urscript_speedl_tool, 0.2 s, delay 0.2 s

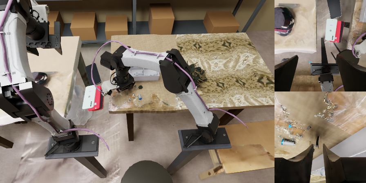R -32 746 524, 1 100 -1, -60 1 80, 21. L -340 473 498, -5 88 47, 100 1 8, 87. Camera 777, 1 83 55, 100 -1 0

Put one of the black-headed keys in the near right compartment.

speedl(in_tool([0.002, 0.001, 0.029, 0.00, 0.00, 0.00]), a=5) # right
rq_move(194) # right
speedl(in_tool([0.000, 0.000, 0.000, 0.00, 0.00, 0.00]), a=5) # left
rq_move(0) # left
